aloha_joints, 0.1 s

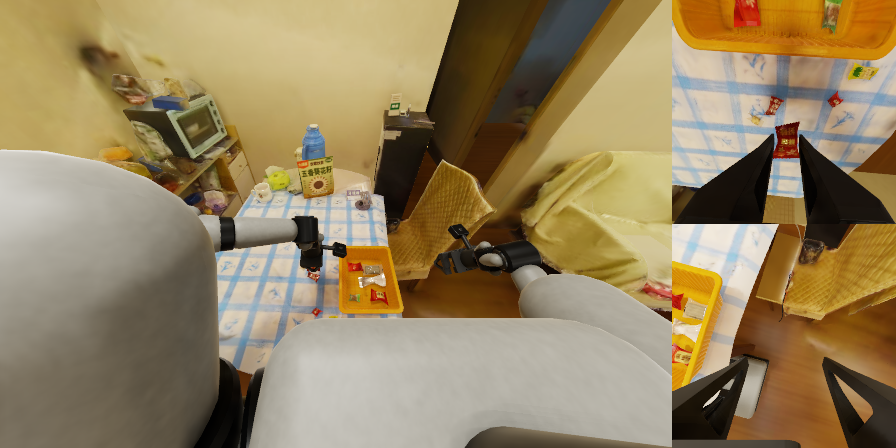R joints 26 44 24 -135 23 70 -24, 429 -331 148, 48 13 -87, 26 -97 0, 89. L joints -50 44 -79 -108 0 55 -45, 412 137 140, 0 0 -100, -100 -4 0, 29. Torso joints 707. Base. Camera 66 61 711, 69 0 -72, 0 -100 0
[-0.875, 0.771, -1.379, -1.881, -0.002, 0.968, -0.784, 0.32, 0.457, 0.777, 0.413, -2.365, 0.405, 1.219, -0.425, 0.99, 0.707, 0.000, 0.000, 0.000]

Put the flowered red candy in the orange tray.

[-0.877, 0.643, -1.379, -1.902, 0.018, 1.109, -0.784, 0.28, 0.457, 0.777, 0.413, -2.365, 0.405, 1.219, -0.425, 0.99, 0.707, 0.000, 0.000, -0.001]
